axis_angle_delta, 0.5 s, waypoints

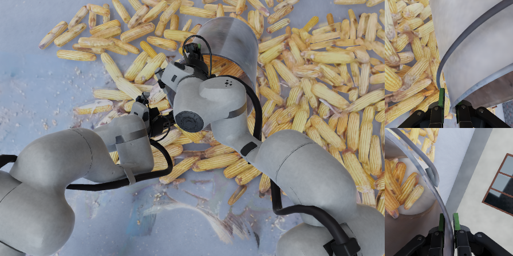R 768 8 552, 94 4 -33, 29 38 88, 11. L 661 45 319, 60 -69 -42, 2 -50 86, 14. Camera 75 -60 1332, 47 6 -88, 12 -99 0

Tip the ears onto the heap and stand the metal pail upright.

right position: 2.5 4.8 -2.4; rotation: -0.31 -0.77 0.56 13.9; gripper: 0.0
left position: 9.6 0.7 -3.1; rotation: -0.20 -0.82 0.53 12.6; gripper: 0.0
